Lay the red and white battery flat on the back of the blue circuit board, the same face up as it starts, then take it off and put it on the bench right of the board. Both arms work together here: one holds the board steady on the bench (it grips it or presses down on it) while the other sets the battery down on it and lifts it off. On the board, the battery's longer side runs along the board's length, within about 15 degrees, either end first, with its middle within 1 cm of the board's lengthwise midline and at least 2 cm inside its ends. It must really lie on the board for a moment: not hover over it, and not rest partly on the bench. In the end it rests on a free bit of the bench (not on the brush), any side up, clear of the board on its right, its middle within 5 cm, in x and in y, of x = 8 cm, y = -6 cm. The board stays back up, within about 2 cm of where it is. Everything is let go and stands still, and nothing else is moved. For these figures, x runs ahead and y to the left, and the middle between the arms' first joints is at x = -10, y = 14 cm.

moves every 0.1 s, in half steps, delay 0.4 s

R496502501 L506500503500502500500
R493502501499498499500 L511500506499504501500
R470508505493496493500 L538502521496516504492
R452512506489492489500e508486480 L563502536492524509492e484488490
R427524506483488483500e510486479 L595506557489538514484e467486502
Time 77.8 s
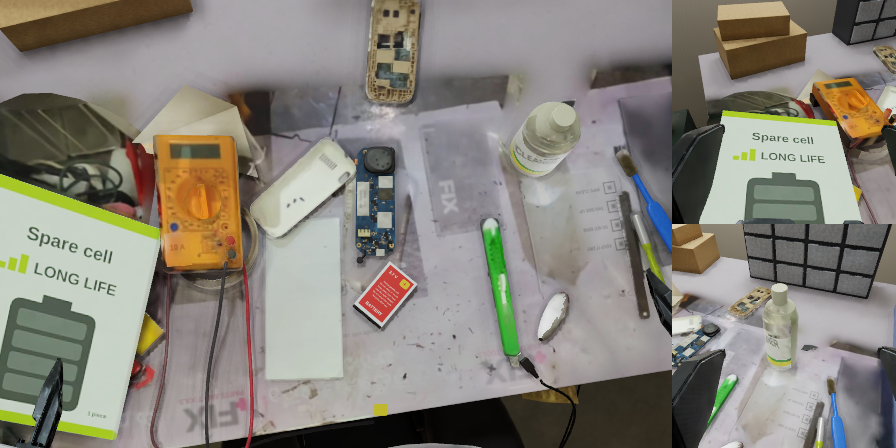C581 R569701278454529584588501548081e563709212 L433703259523528593597500475082e455713198

R404532507480482486500 L624510568487550516488
R391538505477480483495 L638516579486556514482
R393546501474480480495 L641524579483556517488
R385554491473478485495 L638538579480554517482
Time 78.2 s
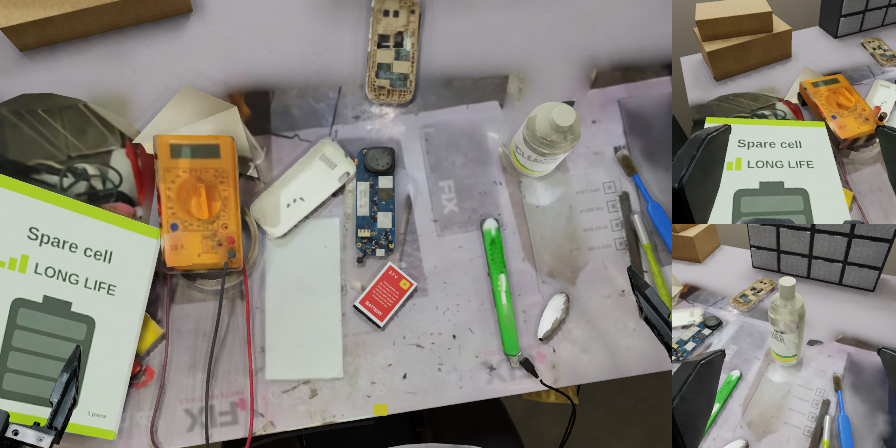C581 R561704279453539579586499551081e565706210 L444704266536535587592505460067e451712201

R381554490473480490500 L635546576478554517488
R384554487474482492500 L630556576476554519482
R391562480472484489500 L625564575475554520487
R405574471469484486500 L620576572476552521482
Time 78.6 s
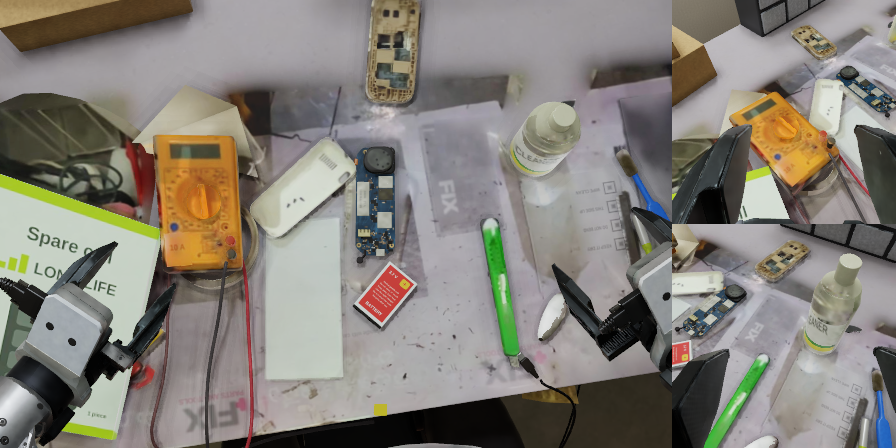C581 R547712281454556568580494559076e573700212 L466706279557544570574510433047e444709213

R413582466466484483500 L617578572480552520488
R426584461466484481495 L604582562483550520485
R433582460467484479495 L593582554486546520491
R452570464473488482500 L567574543490538518493
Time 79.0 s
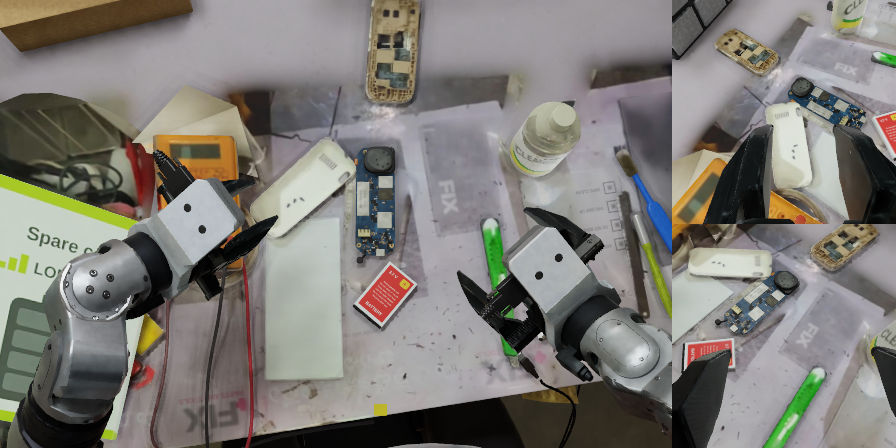C581 R527719281451566557573495568075e580694228 L489714293571557541546507412025e443705237

R463560469480490486500 L550564535493532516500
R477542478489494492500 L529548525497522511493
R486528489497496494500 L519532518499518507500
R494514500e499498504 L509512514501510504500
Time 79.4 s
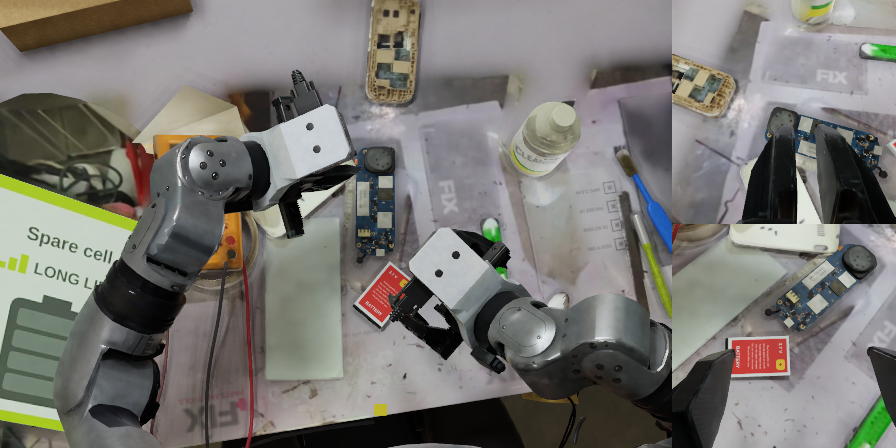C581 R514732276454579541567500575070e572702242 L507729302573567514519500402008e454701254

R494508500e504494504 L506498511504506501500
R496500501 L504488510506504500500
R494496503 L507482510507504499500
R497496506 L507484510506504500500
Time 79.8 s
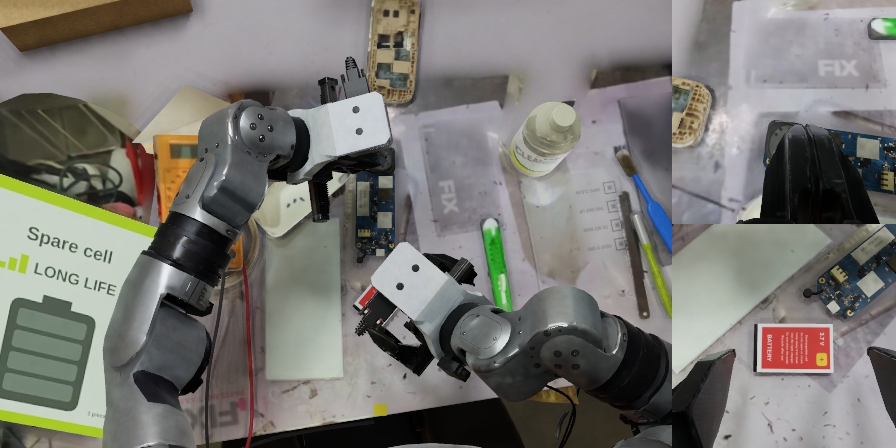C581 R511739273457583535565501576070e568705244 L511738304570571503509496400000e462698259

R497496506 L509480511506504500500
R499496504 L507482510506502500500
L507486507
L504490504
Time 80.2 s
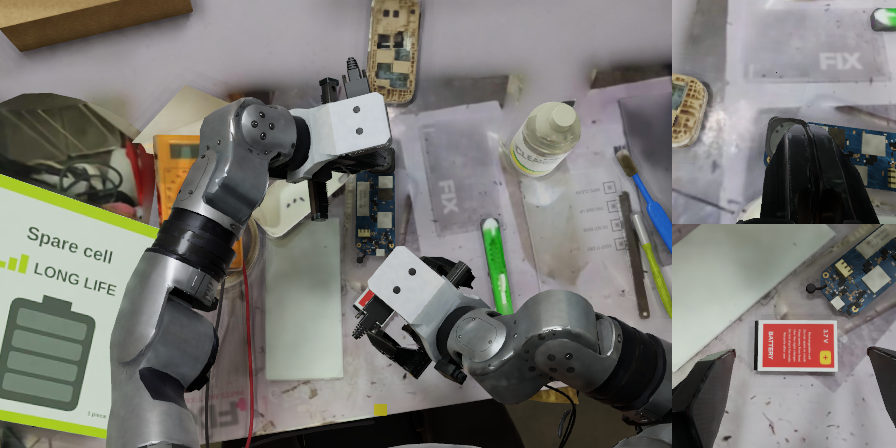C581 R511739273457583535564501576070e568705244 L510739304570571503508496400000e464698260

L501494504
L501494504
L500496503
hold
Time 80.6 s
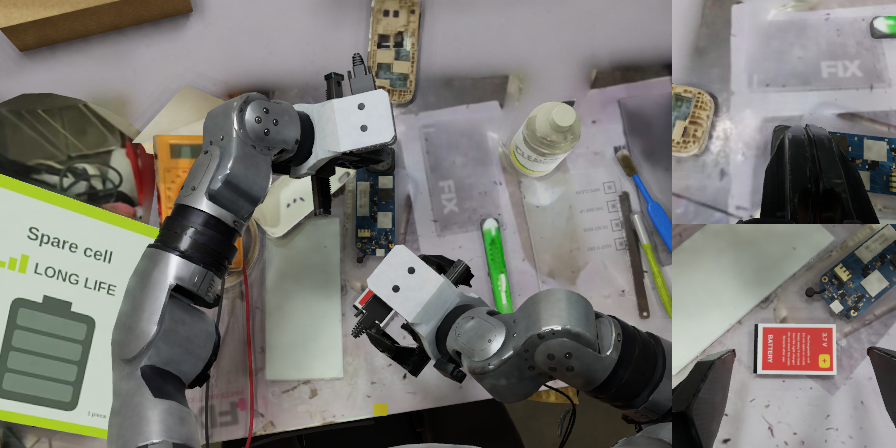C581 R511739273457583535564501577070e568705244 L511737305570571503507498400000e464697260

hold
hold
R493510501 L503514503
R484520504 L507526504
